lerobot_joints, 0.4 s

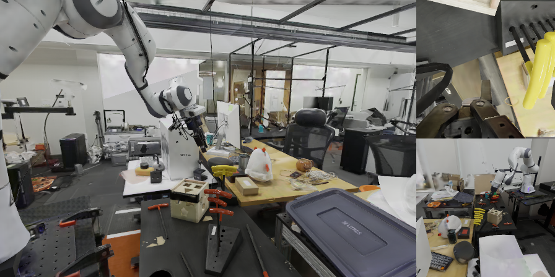R joints 23 37 -4 -100 -27 150 81, 698 212 317, 33 -16 -93, 64 77 10, 49. Camera 168 -567 562, 56 80 -20, 82 -58 0
{"j1.pos": 23.0, "j2.pos": 36.8, "j3.pos": -4.1, "j4.pos": -100.0, "j5.pos": -27.1, "j6.pos": 149.7, "j7.pos": 81.2, "grip.pos": 57}

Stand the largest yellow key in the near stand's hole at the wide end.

{"j1.pos": 23.1, "j2.pos": 52.3, "j3.pos": -4.4, "j4.pos": -81.8, "j5.pos": -26.2, "j6.pos": 147.9, "j7.pos": 81.2, "grip.pos": 57}
